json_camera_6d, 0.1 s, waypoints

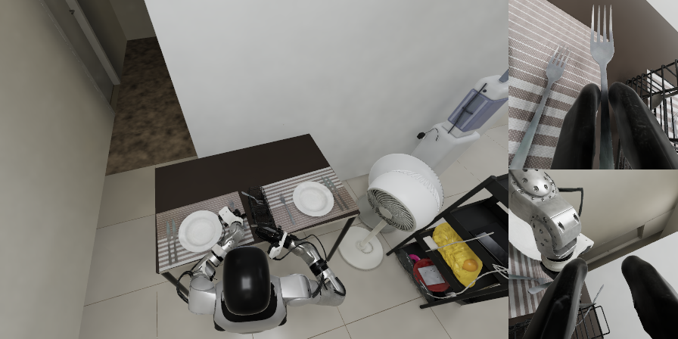R 19 235 884, -91 -36 19, 23 -84 -49, 28. L -89 204 1077, -10 -33 94, 73 -67 -16, 5. Camera 1061, -3 -62 -79
{"right": {"position": [0.019, 0.235, 0.884], "rotation": [-0.339, 0.403, -0.850, 0.231, -0.840, -0.490], "gripper": 0.028}, "left": {"position": [-0.089, 0.204, 1.077], "rotation": [-0.677, -0.670, -0.304, 0.729, -0.666, -0.157], "gripper": 0.005}}

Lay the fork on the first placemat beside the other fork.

{"right": {"position": [0.021, 0.235, 0.885], "rotation": [-0.346, 0.402, -0.848, 0.234, -0.838, -0.493], "gripper": 0.029}, "left": {"position": [-0.086, 0.205, 1.087], "rotation": [-0.591, -0.744, -0.313, 0.797, -0.598, -0.082], "gripper": 0.000}}
